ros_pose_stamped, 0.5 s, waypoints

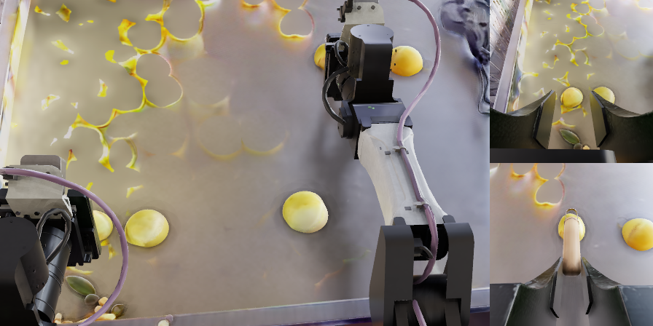R 739 -176 63, 93 5 -36, 5 -100 0, 23. L 422 207 149, 98 -1 -22, -1 -100 0, 47. Camera -1 1 852, 57 -2 -82, -1 -100 2
right_pose: {position: {x: 0.7386, y: -0.1764, z: 0.0634}, orientation: {x: -0.825, y: -0.021, z: -0.564, w: 0.015}}
right_gripper: {position: 0.0234}
left_pose: {position: {x: 0.4220, y: 0.2074, z: 0.1493}, orientation: {x: 0.781, y: -0.002, z: 0.624, w: 0.004}}
left_gripper: {position: 0.0470}

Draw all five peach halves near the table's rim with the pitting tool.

right_pose: {position: {x: 0.7019, y: -0.1787, z: 0.0756}, orientation: {x: -0.861, y: -0.021, z: -0.507, w: 0.013}}
right_gripper: {position: 0.0000}
left_pose: {position: {x: 0.4219, y: 0.2073, z: 0.1492}, orientation: {x: 0.781, y: -0.002, z: 0.624, w: 0.004}}
left_gripper: {position: 0.0477}
